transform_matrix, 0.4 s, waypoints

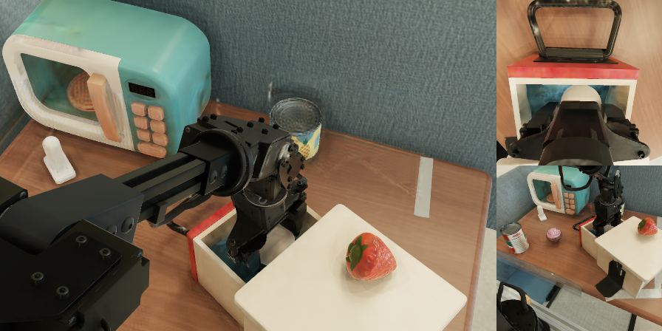R 330 -45 68, 7 -2 -100, 91 -40 8, 47. Camera 10 -153 596, 59 24 -77, 38 -93 0
matrix: 0.400 0.913 0.075 0.330 0.916 -0.399 -0.023 -0.045 0.009 0.078 -0.997 0.068; gripper: 0.047

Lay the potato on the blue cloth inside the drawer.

matrix: 0.400 0.913 0.083 0.332 0.917 -0.399 -0.024 -0.046 0.011 0.086 -0.996 0.084; gripper: 0.048
